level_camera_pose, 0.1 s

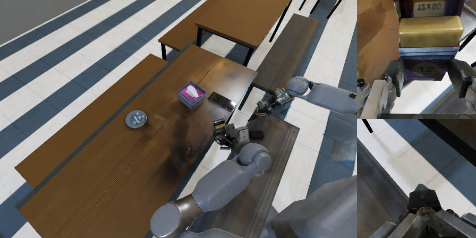R 423 896 541, -59 78 -21, -34 -1 94, 0. L 209 789 402, -19 71 68, 97 0 26, 48. Camera 1225, 0 85 52, 100 0 0
R606724385441578479466499594000 L552697350481571568597500526048

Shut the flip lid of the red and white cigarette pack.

R594712384440575473458499591000 L555697350482571568597500525005
